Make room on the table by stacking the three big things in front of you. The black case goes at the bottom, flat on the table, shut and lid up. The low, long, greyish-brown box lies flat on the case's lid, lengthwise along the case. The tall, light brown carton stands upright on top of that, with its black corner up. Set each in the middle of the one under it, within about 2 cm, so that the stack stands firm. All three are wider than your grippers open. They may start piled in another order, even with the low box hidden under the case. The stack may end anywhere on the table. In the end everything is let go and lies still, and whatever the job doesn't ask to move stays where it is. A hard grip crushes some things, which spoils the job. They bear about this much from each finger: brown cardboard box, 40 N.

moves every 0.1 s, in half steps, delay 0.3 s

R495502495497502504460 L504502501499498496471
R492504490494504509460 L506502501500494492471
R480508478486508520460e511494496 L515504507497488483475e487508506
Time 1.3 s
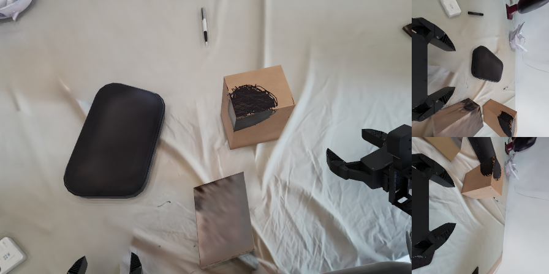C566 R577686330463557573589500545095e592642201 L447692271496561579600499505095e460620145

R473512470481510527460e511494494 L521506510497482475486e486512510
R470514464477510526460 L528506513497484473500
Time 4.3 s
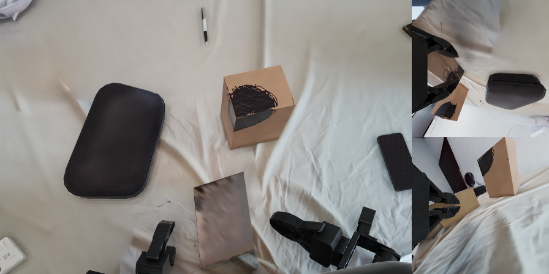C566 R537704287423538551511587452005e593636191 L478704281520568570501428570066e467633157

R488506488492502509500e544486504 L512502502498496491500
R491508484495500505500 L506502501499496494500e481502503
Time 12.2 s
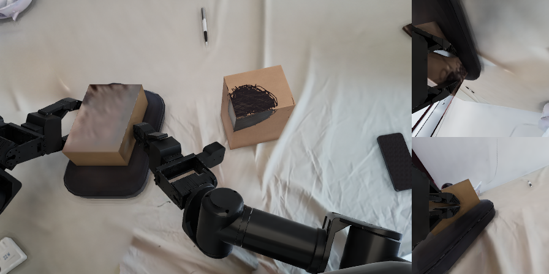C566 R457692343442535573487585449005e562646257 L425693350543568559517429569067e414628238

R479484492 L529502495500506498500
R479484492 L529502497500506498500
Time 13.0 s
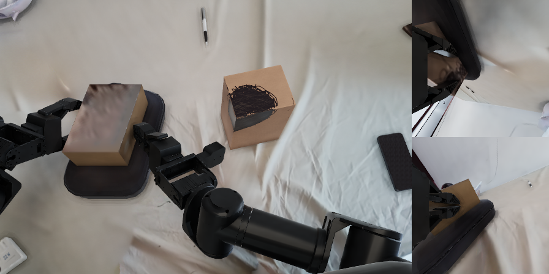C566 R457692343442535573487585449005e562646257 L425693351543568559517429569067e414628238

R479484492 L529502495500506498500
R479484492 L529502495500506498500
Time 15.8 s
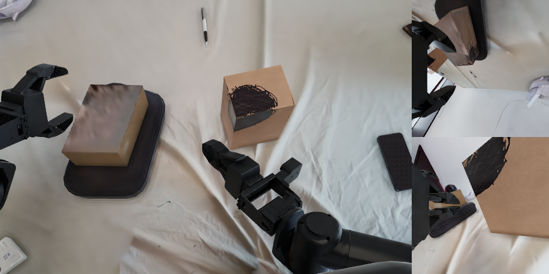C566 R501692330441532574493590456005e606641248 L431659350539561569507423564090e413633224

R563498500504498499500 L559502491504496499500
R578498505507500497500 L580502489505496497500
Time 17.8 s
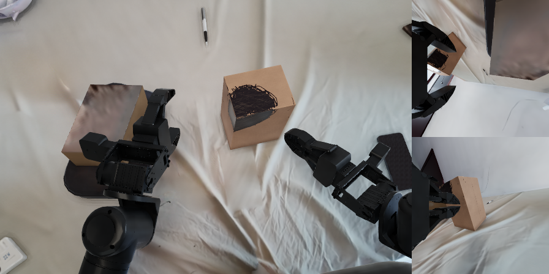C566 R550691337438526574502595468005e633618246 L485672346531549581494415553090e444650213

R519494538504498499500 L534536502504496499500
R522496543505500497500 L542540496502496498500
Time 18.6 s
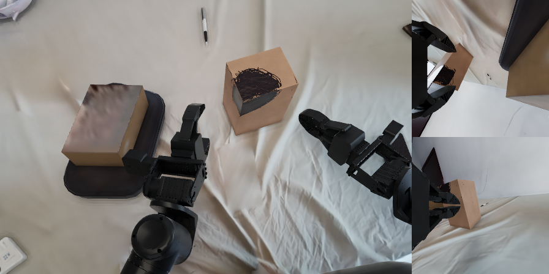C566 R559691349438524574505596473005e632618250 L499685345529546584490414550090e450651215

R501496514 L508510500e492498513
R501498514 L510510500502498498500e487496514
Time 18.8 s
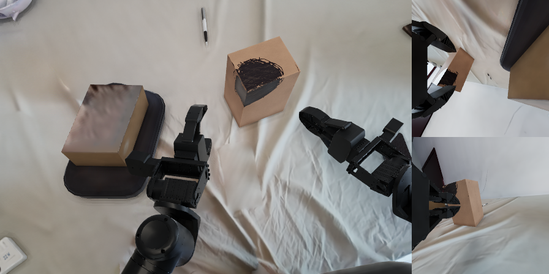C566 R560691351438524575505596473005e631619250 L500687345529545584490414550090e449651215

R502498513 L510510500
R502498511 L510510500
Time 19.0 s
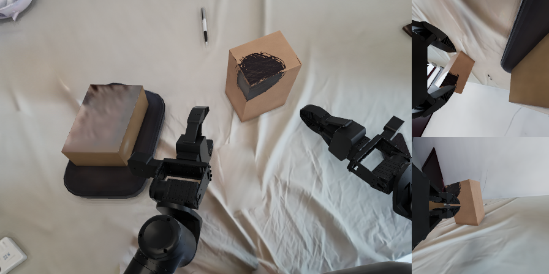C566 R560691352438523575505596474005e631619250 L501688345529545584490414550090e449651216

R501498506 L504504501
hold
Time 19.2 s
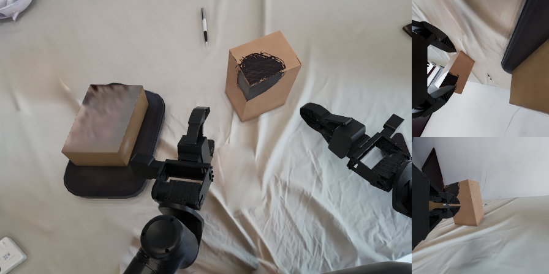C566 R561691353438523575505596474005e631620251 L502689345528544585489413549090e448651217

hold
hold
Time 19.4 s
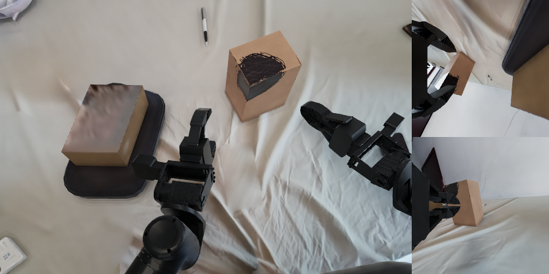C566 R561691354438523575505596474005e630620251 L503690345528544585489413549090e448651217

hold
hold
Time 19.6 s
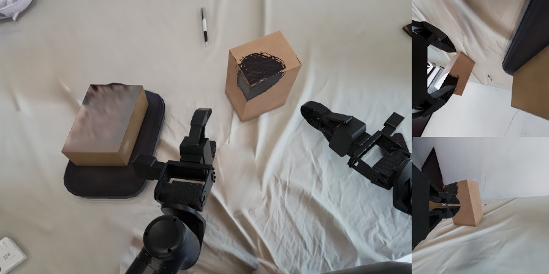C566 R561690354438523575505596474005e630620251 L503690345528544585489413549090e448651218

hold
R501496514502498498500 L504496509500502498500
R505494527 L509494518501504496500
R510490553 L516490536504508491500
R514488566501498496500 L518488546504508489500
R517484572 L513486547504508489500e486486552
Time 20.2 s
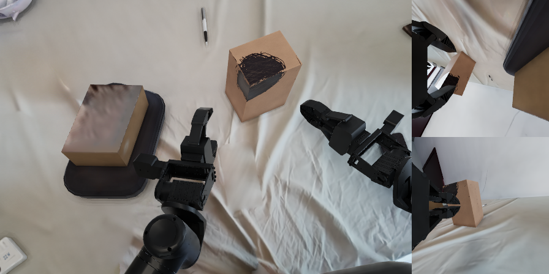C566 R561690356437523574506597475005e630620252 L504690346530544585489414549090e448651219

R518484575 L517486548504510489500e483482556
R515486572503500496500 L519488548506510491500
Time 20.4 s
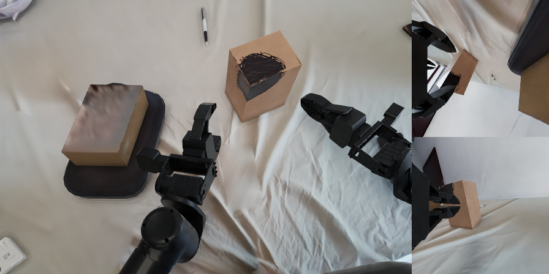C566 R562690361437524574506596475005e628621255 L506689349534542584487413548090e448650222

R515486572 L520488546504510489500
R513486561500500498500 L517490538504508491500
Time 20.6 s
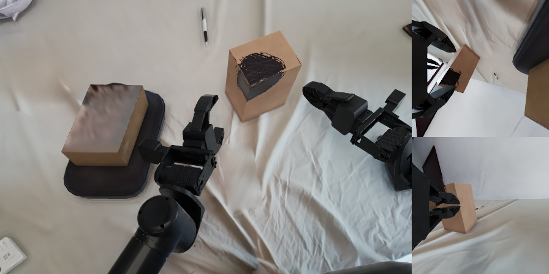C566 R563688368437524573508597475005e626622259 L508687354539539584484414548090e448649227

R511490549500498498500 L505490536503506493500
R501496537 L505500529e495482540
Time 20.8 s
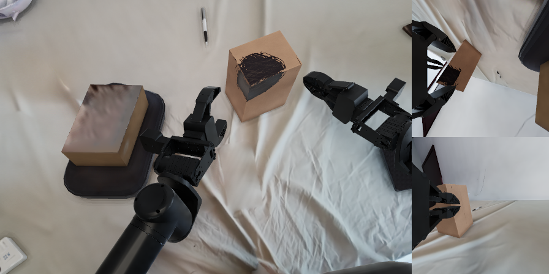C566 R565687375437524573509597476005e622622264 L511686358544536583482413547090e447647232

R489502526 L496508532e495480540
R467508524e464518518 L503520539
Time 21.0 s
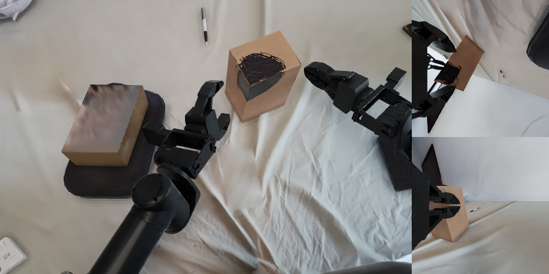C566 R566686380436525573510596476005e619623268 L513685362547533582481413546090e448646236

R458512531 L508524546
R451504523 L520520546
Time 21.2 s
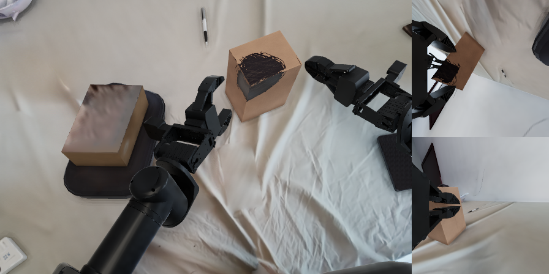C566 R566686384436525573510597476005e616623271 L513685365549532581479414546090e448644239

R451500511 L529514542
R467502500 L522506524
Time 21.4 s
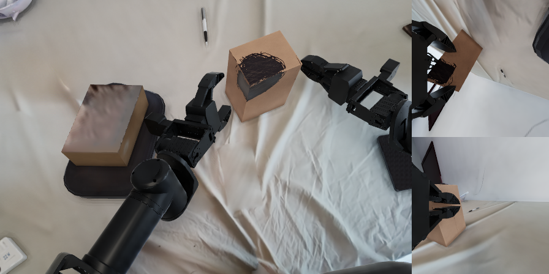C566 R562687386436525572511596476005e613624273 L514687369549532581480413546090e450642244

R475502493 L516502511e504482523
R481504490 L517500505e500484520
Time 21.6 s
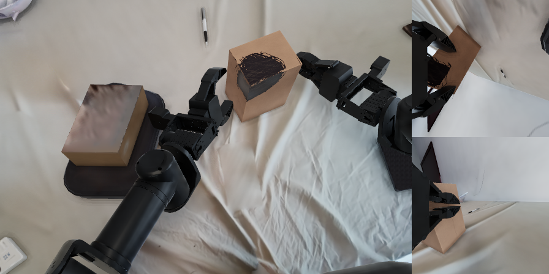C566 R557687388436525573510597476005e609626275 L516689373548532581480413546090e454640249

R474502485500498502500 L528492501502504500500
R470502484499494504500 L529488497502506498500
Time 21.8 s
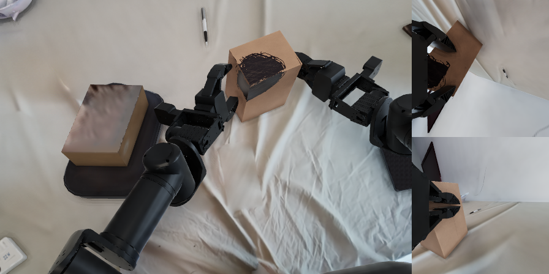C566 R554688388436525573510597476005e608627275 L519690375549532581479414546090e457638252

R472502485497494504500 L527488497503506496500
R474500487498494502500 L523484496
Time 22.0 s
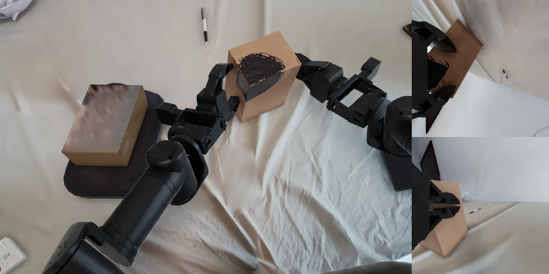C566 R553688388437525573510597476005e608627274 L520690376548532582480414546091e456636254

R474496487500494502500 L523482496
R476478487500494502500 L523464496
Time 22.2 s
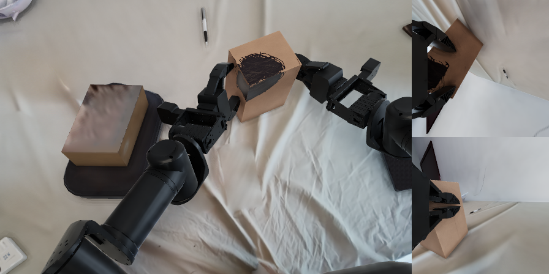C566 R553688388437525573510597476005e609627274 L520690376548532582480413546091e457636254

R476462487499494504500 L521450496e471494503
R474470489501494504500 L521458498e477494506
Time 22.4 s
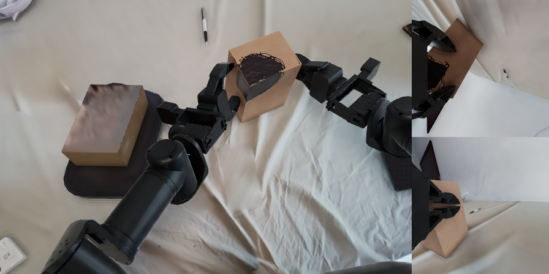C566 R553688388437525573510596476005e609627273 L520690376549532581480413546092e456636254

R476490487 L523476498
R476500485 L521486496
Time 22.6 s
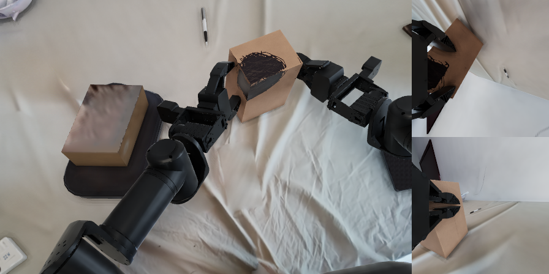C566 R553686388437526573511596475005e610627273 L520687376549532581480414546092e455636254

R474498485 L519486495
R474498487 L519486495
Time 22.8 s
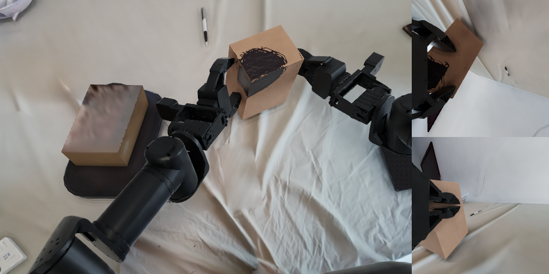C566 R553683388437525573510597476005e612626272 L520685376549532581480414546092e453635255

R474500487 L521488496
R476500487 L521488496
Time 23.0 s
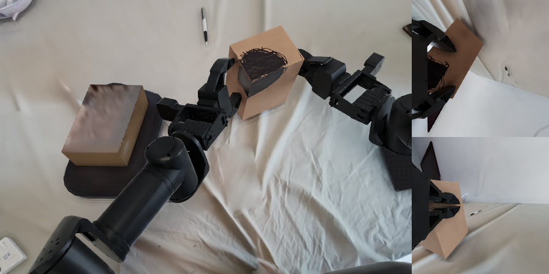C566 R553683388437525573510597476005e612626272 L520685376549532581480413546092e453635255

R476500487 L521488496
R472490485 L515478495
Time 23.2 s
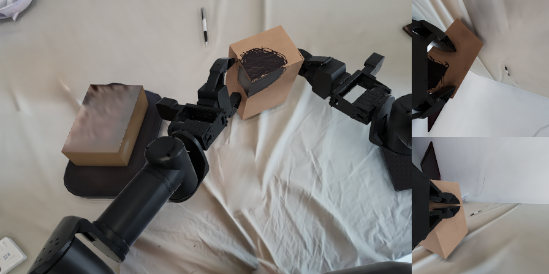C566 R553683388437525573510597476005e612626272 L520685376549532581480413546092e452635255

R468480484 L511468494
R449458478499494504500 L490446488502502498500
R430442472499494504500 L473432481
R411426465501492504500 L452420475503500496500
